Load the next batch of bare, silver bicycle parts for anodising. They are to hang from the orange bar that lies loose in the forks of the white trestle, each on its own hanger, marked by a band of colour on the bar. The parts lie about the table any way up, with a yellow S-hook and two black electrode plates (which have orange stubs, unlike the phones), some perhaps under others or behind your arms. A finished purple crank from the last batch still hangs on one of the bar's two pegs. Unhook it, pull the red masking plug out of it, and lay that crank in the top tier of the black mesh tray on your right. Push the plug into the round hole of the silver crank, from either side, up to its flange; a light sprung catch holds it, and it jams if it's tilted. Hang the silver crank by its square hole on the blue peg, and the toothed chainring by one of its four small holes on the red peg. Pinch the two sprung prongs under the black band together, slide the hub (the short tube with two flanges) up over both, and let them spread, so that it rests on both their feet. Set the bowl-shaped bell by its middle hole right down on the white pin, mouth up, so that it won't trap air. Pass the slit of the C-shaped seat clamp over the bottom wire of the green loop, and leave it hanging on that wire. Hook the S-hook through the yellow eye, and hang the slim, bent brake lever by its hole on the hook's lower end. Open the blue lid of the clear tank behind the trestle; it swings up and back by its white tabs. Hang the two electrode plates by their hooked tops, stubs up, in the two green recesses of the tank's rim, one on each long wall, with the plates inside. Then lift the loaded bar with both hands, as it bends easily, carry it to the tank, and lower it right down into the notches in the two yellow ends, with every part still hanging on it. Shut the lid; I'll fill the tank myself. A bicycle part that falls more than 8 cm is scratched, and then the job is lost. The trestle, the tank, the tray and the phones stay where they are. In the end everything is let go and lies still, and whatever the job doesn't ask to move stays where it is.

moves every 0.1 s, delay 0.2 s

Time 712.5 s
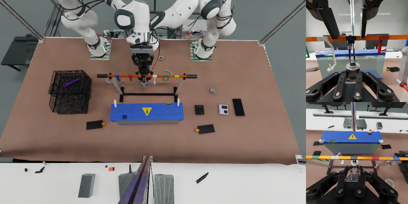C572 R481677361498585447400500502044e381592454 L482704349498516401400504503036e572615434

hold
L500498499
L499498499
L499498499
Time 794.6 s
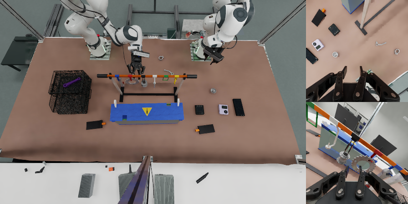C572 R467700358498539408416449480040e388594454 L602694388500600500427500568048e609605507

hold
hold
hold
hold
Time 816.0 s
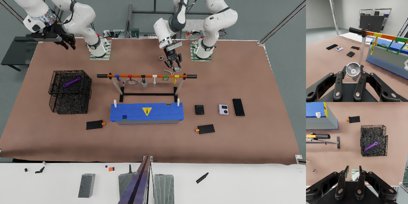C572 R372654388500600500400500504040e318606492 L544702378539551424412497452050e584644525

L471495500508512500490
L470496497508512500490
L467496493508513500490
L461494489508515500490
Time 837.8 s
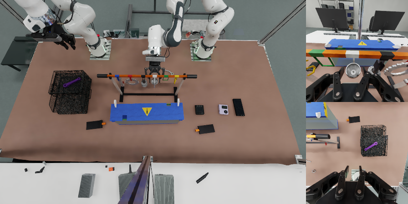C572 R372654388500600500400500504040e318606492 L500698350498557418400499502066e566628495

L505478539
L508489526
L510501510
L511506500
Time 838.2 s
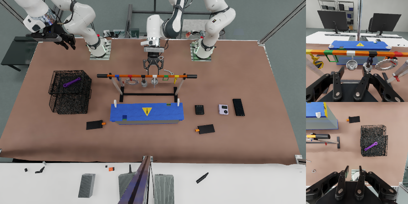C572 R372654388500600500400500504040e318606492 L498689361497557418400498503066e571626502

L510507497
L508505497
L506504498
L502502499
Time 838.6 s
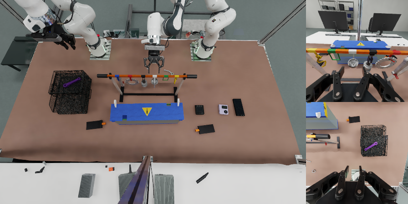C572 R372654388500600500400500504040e318606492 L501690361498558418400499502066e573626504

hold
L498500500
L498500500
hold
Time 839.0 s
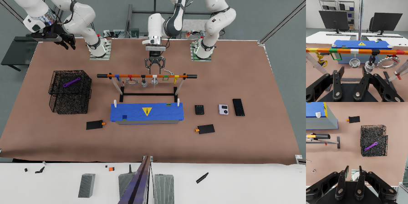C572 R372654388500600500400500504040e318606492 L501690361498557418400500502066e573626504

hold
hold
hold
hold
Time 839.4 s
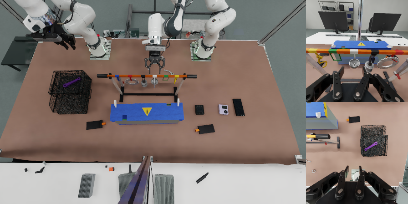C572 R372654388500600500400500504040e318606492 L501690361498557418400500503066e573626504

hold
hold
hold
hold
hold
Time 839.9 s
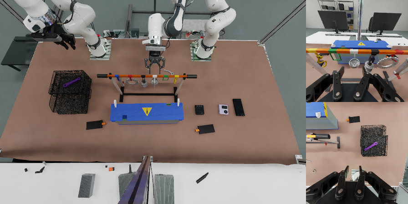C572 R372654388500600500400500504040e318606492 L501690361497558419400499503066e574625503

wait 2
L507511510504496502500
L513521519509492504500
L516525523511490505500
L518531531514487507500
L519534536516486509500
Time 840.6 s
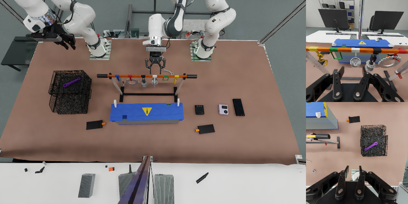C572 R372654388500600500400500504040e318606492 L504693362500561421400499499066e575624503

L518531534515487508500
L519533535516486508500
L520534536516485509500
L517531533515486508500
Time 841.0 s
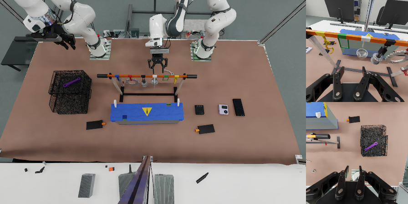C572 R372654388500600500400500504040e318606492 L509701370505571430401495488066e578620502

L518532535515486509493
L519534537516485509493
L517531535515486508494
L517532537516486508477
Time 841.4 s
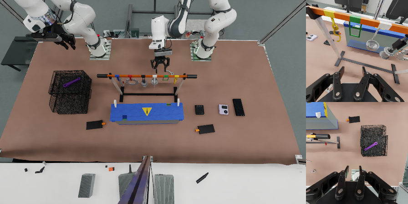C572 R372654388500600500400500504040e318606492 L515710377508580440403492476059e581616501

L517533538517485508477
L515530535515486508477
L516531537516485508490
L517532538516485508500
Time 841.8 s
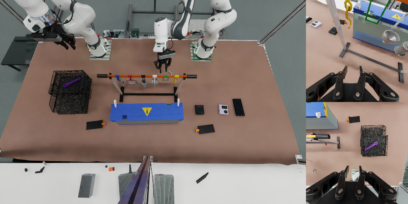C572 R372654388500600500400500504040e318606492 L521718384509588453407491465035e584611498

L515529536515486507500
L515530537515485508500
L516532539516484508500
L514528536515485507500
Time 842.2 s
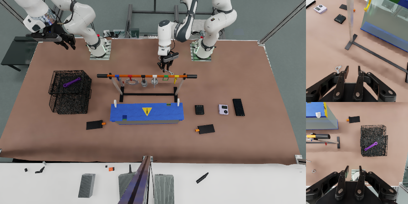C572 R372654388500600500400500504040e318606492 L527726391509594466412491454036e587607493

L514529536515485508500
L512528534515485508500
L511527532514486508500
L506519523510489506500
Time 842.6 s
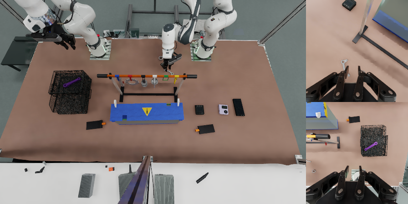C572 R372654388500600500400500504040e318606492 L533735400507598480418495443036e589603488

L504516519509489506500
L502514517508490505500
L502513515507490505500
L502512514506491504500
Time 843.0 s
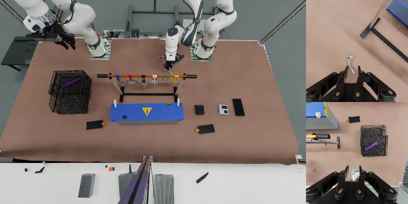C572 R372654388500600500400500504040e318606492 L536740405505599490422497437036e591600483

L501511512506492504500
L500509511505492504500
L499509510505492504500
L500508510505493504500
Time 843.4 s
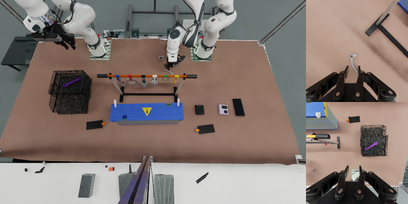C572 R372654388500600500400500504040e318606492 L538743408503600495425499434036e592599479

L500508509505493503500
L499506507504494503500
L497504505503495503500
L496502504502496502500
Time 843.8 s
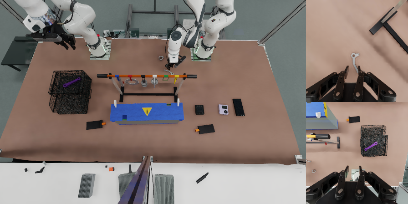C572 R372654388500600500400500504040e318606492 L539745410502600498428500431036e592598477

L496502504501497502500
L496502503501497502500
L496502503501497502500
L498501502
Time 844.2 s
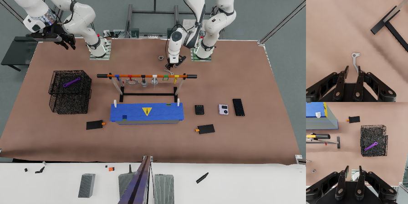C572 R372654388500600500400500504040e318606492 L539745411501600499428500430036e592598476

hold
hold
hold
hold
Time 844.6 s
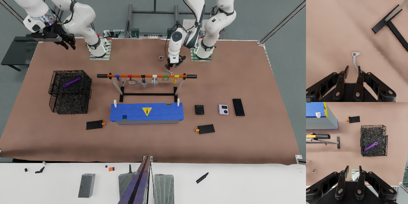C572 R372654388500600500400500504040e318606492 L539746411500600500430500429036e592598476

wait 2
L502510497
L504518495500502500500
L506523494
L506523494500502499494
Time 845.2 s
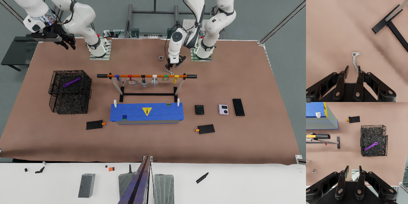C572 R372654388500600500400500504040e318606492 L539747411499600500430499429036e591598475

L504519494500501499494
L502517495499501499494
L501514494
L500513494498501497491
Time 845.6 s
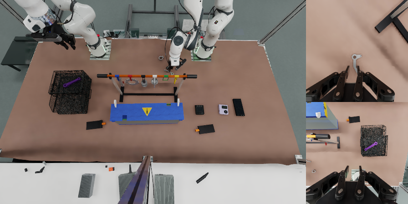C572 R372654388500600500400500504040e318606492 L541753411498600502429500429030e587599471

L501514493498501497491
L501515492497501496492
L502516491497501496500
L503515491497501495500
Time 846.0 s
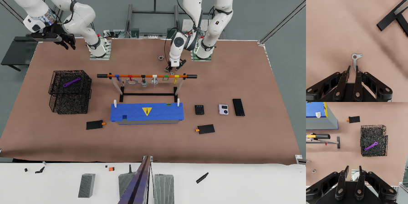C572 R372654388500600500400500504040e318606492 L540755411496600503429499429021e585600470

L503513490497501495500
L503511490497501495500
L503509491497501496500
L503509492497501496500
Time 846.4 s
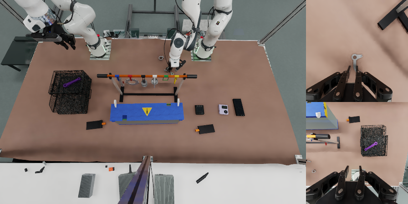C572 R372654388500600500400500504040e318606492 L540757411496600503429499429021e584601470

L503509492497501496500
L504508492497501496500
L505508493498500496500
L505506494499500497500
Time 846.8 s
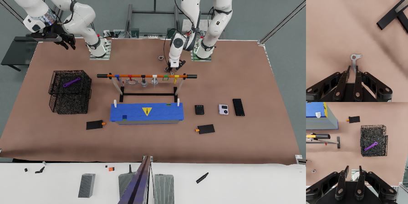C572 R372654388500600500400500504040e318606492 L539757411497600501429499430021e582602471

L504504497
L502501499
hold
L500498502
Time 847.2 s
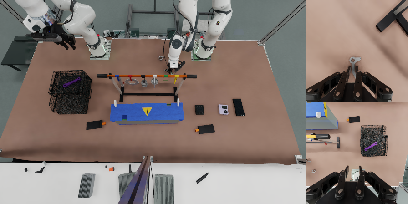C572 R372654388500600500400500504040e318606492 L541759409500600499429500430021e579605473

L500498502
L499498503
L499498503
L499498503
L499498503
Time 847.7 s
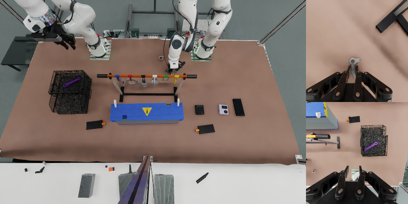C572 R372654388500600500400500504040e318606492 L541759408500600500429500430021e578605473

L499498503
L499498503
L499499503
L499501503
L499502503
L500504502
L500503501
L500502500
hold
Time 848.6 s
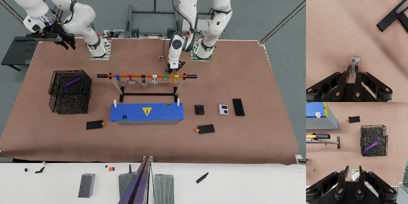C572 R372654388500600500400500504040e318606492 L541760409500600501429500430021e578605473

hold
hold
hold
hold
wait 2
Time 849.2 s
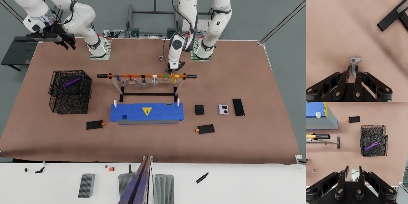C572 R372654388500600500400500504040e318606492 L541760409499600501429500430021e578605472

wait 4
L500500500
L500498500
L500498500
L500498500
L500498500499500499479
L500498500499500499479
L500498500499500499479
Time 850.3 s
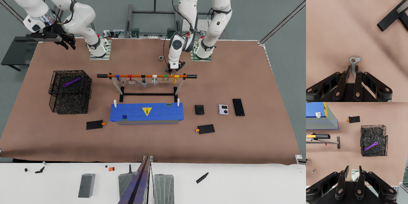C572 R372654388500600500400500504040e318606492 L540760409499600501429500430020e578605472

L501499500499500499489
L501499499499500499489
L502499499499500499489
L502499498
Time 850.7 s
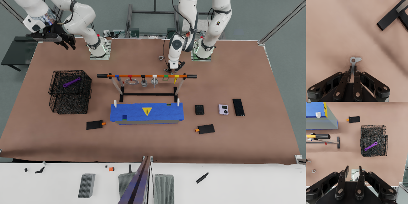C572 R372654388500600500400500504040e318606492 L540760410499600501428500430011e579605472

L502499498
L502499498
L502500499
L502500500
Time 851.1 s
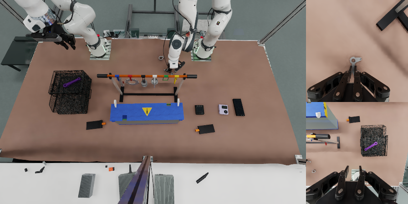C572 R372654388500600500400500504040e318606492 L540760409500600500428500430011e579605473

L502501500
L502501500
L502501500
hold
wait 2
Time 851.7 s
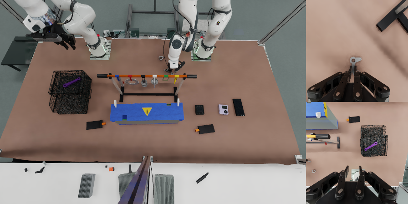C572 R372654388500600500400500504040e318606492 L541760409500600500429500430011e579605473

hold
L500493500
L500486500
L500471501
L499458504
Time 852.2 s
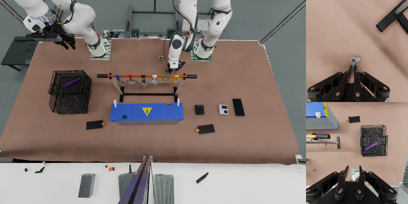C572 R372654388500600500400500504040e318606492 L541759408501600499428500430011e581604473

L498466509503499502490
L499479513505499503490
L501494513506499502490
L502499508504499501490
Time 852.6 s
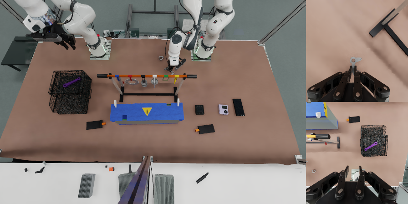C572 R372654388500600500400500504040e318606492 L540748407500600496428498430011e587600475

L500499504
L498499502
L498499502
L498499502
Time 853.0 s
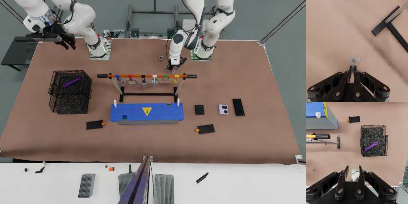C572 R372654388500600500400500504040e318606492 L541748409500600498429499430011e590598473

L498499501
L498499500
L498499499
L498499499
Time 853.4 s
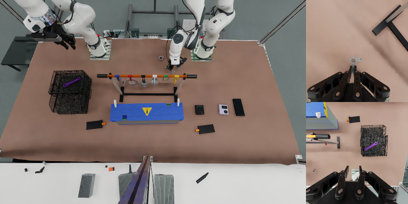C572 R372654388500600500400500504040e318606492 L541748409500600500429500430011e591598473

L499499498
L499499498
L499500498
hold
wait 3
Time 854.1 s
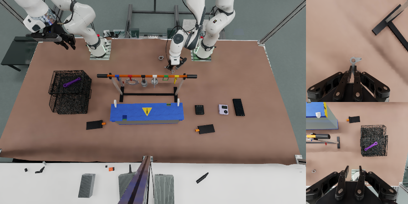C572 R372654388500600500400500504040e318606492 L541748409499600500429500430011e591597472

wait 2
L499492491494505497490
L499483481488510495490
L498474472483513493490
L498469467479514492490
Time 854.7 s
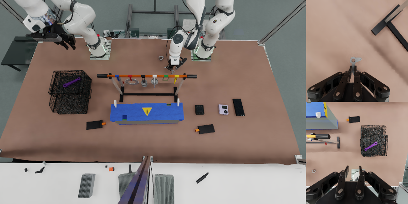C572 R372654388500600500400500504040e318606492 L541747408501600498426500433011e591597473

L499467462475514490490
L500465458472514489490
L501463455470515489490
L501460454470515489490
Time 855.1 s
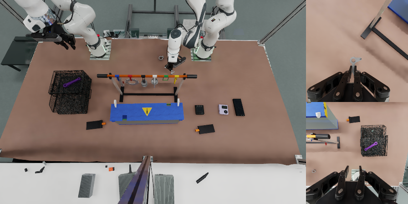C572 R372654388500600500400500504040e318606492 L539740401505599484417495445011e592599480

L501458453470516490490
L500456454470516490490
L500455455471517490490
L501454456471518490490
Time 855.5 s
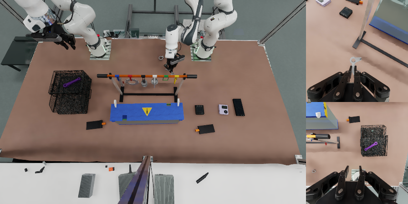C572 R372654388500600500400500504040e318606492 L538732391509592462409491458011e590605493

L502453456472518490490
L503453457472518490490
L504452459472518490490
L504452460472518490490
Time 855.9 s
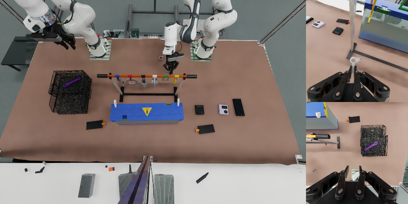C572 R372654388500600500400500504040e318606492 L536724380507581442404491475011e587612502

L504451460471518490490
L504451460471518489490
L504460469477513491490
L505470479483508493490
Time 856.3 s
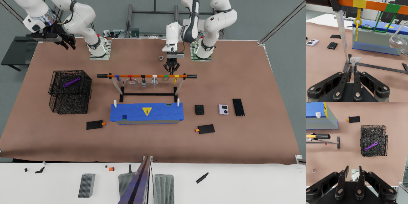C572 R372654388500600500400500504040e318606492 L535714371501567426400494493011e584618507

L504478488488504496490
L502482492491503497490
L502483493492503498490
L502483494492503498490
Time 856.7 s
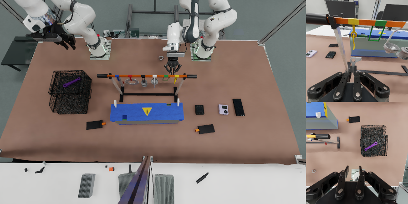C572 R372654388500600500400500504040e318606492 L536711367500561421400498498011e582623510

L503485494493502498490
L503488496494501498490
L502491498496501499490
L501495501
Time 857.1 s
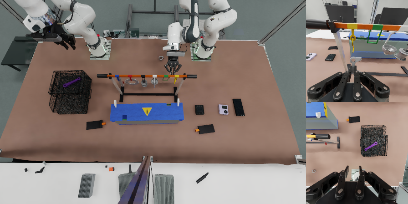C572 R372654388500600500400500504040e318606492 L536708365500557418400499500011e581625511

L500499503
L500501504
L500502503
hold
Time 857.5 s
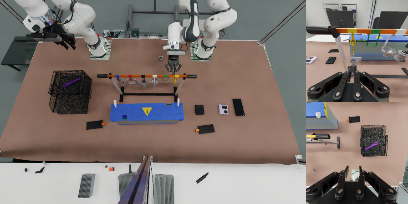C572 R372654388500600500400500504040e318606492 L536707365499554416400501501011e581628513

hold
hold
L499502501
L499502501
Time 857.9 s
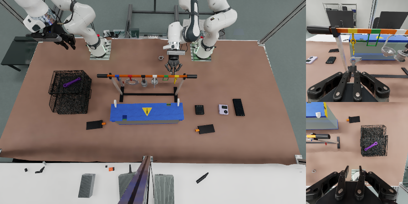C572 R372654388500600500400500504040e318606492 L537706365499554416400500501011e581628514

L499502501
L499503501
L500497495
L501492489
L501493486
L500498486
L499504486503501500490
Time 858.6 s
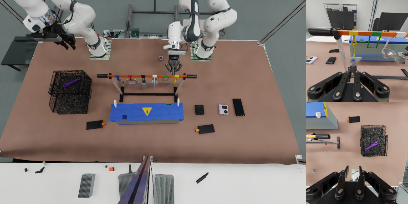C572 R372654388500600500400500504040e318606492 L537704364499554416400499500011e581627513

L496506489503502500490
L495506491503502500490
L493507494503502500490
L493506496502502500490
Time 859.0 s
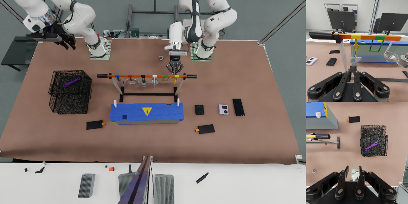C572 R372654388500600500400500504040e318606492 L539703361499554416400499500011e580626511

L492506497
L493505497
L494505497
L495504497
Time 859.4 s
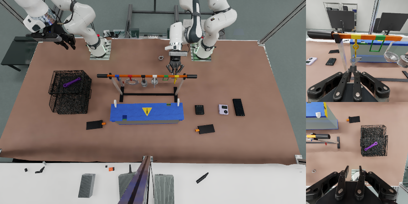C572 R372654388500600500400500504040e318606492 L538704361499555416400498501011e580625510

L496503498
L498502499
hold
hold
